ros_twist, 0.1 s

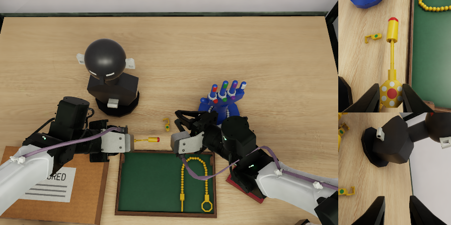R 310 -39 138, 62 73 -31, 48 -4 88, 26. L 268 107 86, 23 -68 -70, -96 -4 -28, 25. Camera 6 -1 871, 40 -1 -92, -1 -100 1

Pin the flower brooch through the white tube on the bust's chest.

right_twist: {linear: {x: 0.018, y: 0.135, z: -0.029}, angular: {x: -0.01, y: 0.00, z: 0.05}}
right_gripper: {position: 0.026}
left_twist: {linear: {x: 0.055, y: 0.079, z: 0.025}, angular: {x: 0.00, y: -0.41, z: 0.00}}
left_gripper: {position: 0.012}
